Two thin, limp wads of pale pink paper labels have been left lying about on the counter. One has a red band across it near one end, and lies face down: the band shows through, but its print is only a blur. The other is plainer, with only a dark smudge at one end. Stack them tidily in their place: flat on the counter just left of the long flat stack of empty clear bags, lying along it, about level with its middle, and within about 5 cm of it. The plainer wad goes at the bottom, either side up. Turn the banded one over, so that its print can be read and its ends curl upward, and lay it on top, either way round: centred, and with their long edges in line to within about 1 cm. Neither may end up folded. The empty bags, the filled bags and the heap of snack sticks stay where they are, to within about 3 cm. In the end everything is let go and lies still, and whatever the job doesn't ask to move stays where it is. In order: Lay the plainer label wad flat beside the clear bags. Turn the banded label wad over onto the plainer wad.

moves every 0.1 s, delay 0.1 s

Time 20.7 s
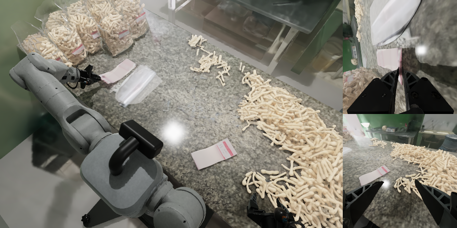C561 R584700276523559577595501470082e505702204 L391743447550574546452567444009e378634369

L496511495
L497509496499500500514
L499504498499500500514
L500501499499500501511
hold
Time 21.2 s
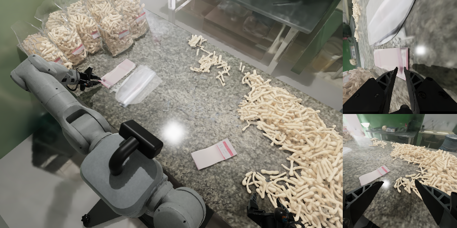C561 R584700276523559577595501470082e505702204 L390745446550574545452567443021e378636369

hold
hold
hold
L492481490500500500509
L483462480500500500509
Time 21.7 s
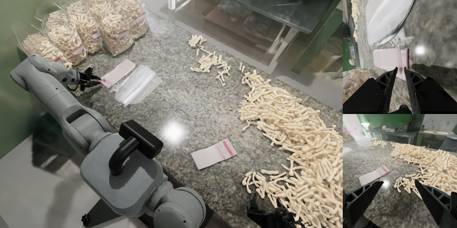C561 R584700276523559577595501470082e505702204 L390743444551574545452567443025e379633368

L484449487500500501505
L494446496
L499465502
L499488502
hold
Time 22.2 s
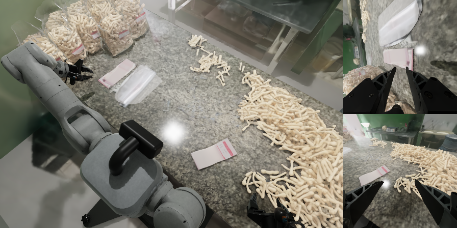C561 R584700276523559577595501470082e505702204 L386725441550574545451566443029e384619366

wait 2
L502500500500501500500e500499500
L507498501501503501500e502498500
L515496502501507503500e506495501
L522493502501511505500e510492503
L528491502501514507500e513490504
L534490502501518508500e516489504
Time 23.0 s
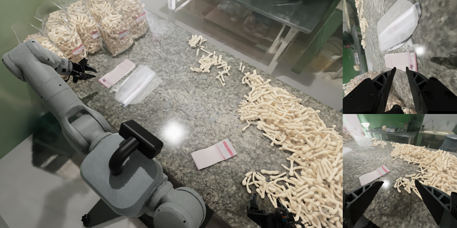C561 R584700276523559577595501470082e505702204 L394723441551577538440564452029e388616367

L541490501501521509500e519488506
L546491499501524511500e523487507
L551494496501528513500e527487507
L555496494502531514500e530487508
L558499490502533515500e533488508
